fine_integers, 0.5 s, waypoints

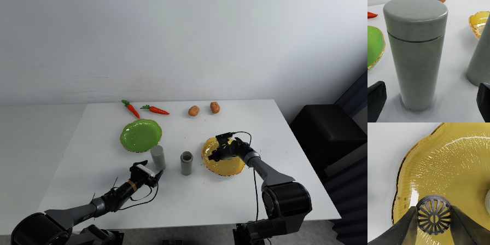R 337 -206 84, 34 24 -91, 34 -93 -12, 32. L 273 109 111, 73 -56 -39, -59 -81 5, 90. Camera -69 -17 854, 64 -3 -77, -5 -100 0
33725,-20603,8398,-28585,-4700,-5759,3199,27284,10876,11089,22375,-6921,14554,9047

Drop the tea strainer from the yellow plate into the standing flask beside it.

29526,-16914,23629,-22934,-1056,-8736,2678,23914,6213,19176,21951,-243,9882,9200
